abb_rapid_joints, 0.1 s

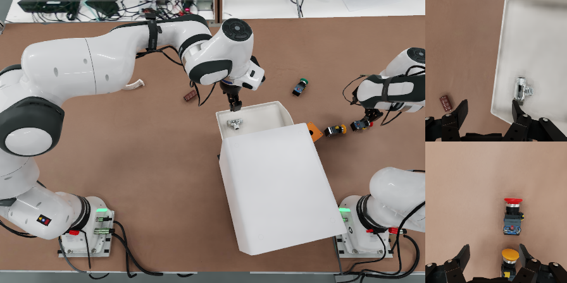R joints -33 -7 28 -157 6 152 63, 396 -568 94, 0 -3 -100, -95 -30 1, 78. L joints -28 27 -37 -92 21 114 2, 374 -33 240, 4 1 -100, -94 -33 -4, 70. Camera -78 8 1035, 35 2 -94, 0 -100 -2
T_ROB_R: MoveAbsJ [-32.6,-6.7,28.2,-156.6,5.7,151.5,63.4], vmax, fine, tool0;
T_ROB_R: g_MoveTo 78.2;
T_ROB_L: MoveAbsJ [-27.5,27.4,-37.0,-91.9,20.9,113.7,1.5], vmax, fine, tool0;
T_ROB_L: g_MoveTo 70.2;

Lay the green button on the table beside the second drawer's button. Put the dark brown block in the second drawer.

T_ROB_R: MoveAbsJ [-30.6,-4.8,29.7,-152.0,6.7,148.0,60.3], vmax, fine, tool0;
T_ROB_L: MoveAbsJ [-24.4,26.6,-36.3,-93.5,18.1,114.2,1.8], vmax, fine, tool0;
T_ROB_L: g_MoveTo 69.8;
